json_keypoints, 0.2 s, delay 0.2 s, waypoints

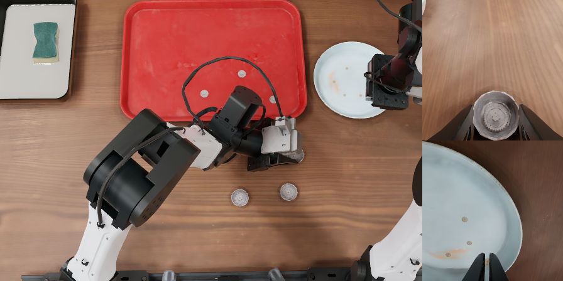R 370 -301 70, 6 8 -100, -99 12 -5, 5. L 267 -142 13, -10 -86 -50, -99 10 1, 35. Camera 17 29 913, 30 0 -95, -2 -100 0
{"right": {"points": [362.8, -311.0, 189.9, 382.0, -302.8, 71.0, 357.3, -299.8, 69.9]}, "left": {"points": [278.1, -38.5, 73.0, 239.3, -139.1, 13.6, 293.7, -144.7, 12.8]}}

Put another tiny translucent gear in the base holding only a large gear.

{"right": {"points": [307.4, -272.8, 197.2, 327.1, -243.4, 82.1, 307.3, -240.9, 81.1]}, "left": {"points": [277.3, -38.8, 73.3, 242.1, -139.9, 13.6, 291.5, -144.6, 13.0]}}
